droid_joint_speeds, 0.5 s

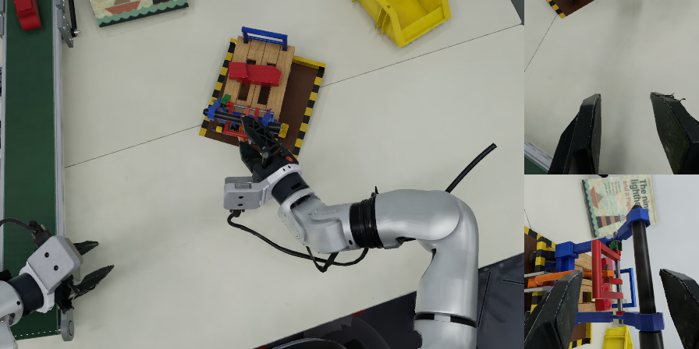R joints -87 -45 97 -9 43 40 -46, 414 -55 149, 95 26 -15, 20 -17 96, 57. L joints -49 83 -37 16 -49 8 -72, 308 200 139, 30 -74 -60, -94 -33 -6, 35. Camera 78 37 947, 32 -11 -94, -33 -94 0

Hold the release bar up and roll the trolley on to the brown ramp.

[0.02, -0.17, -0.02, -0.40, 0.12, 0.17, -0.22, 0.30, 0.00, 0.00, 0.00, 0.00, 0.00, 0.00, 0.00, 0.59]
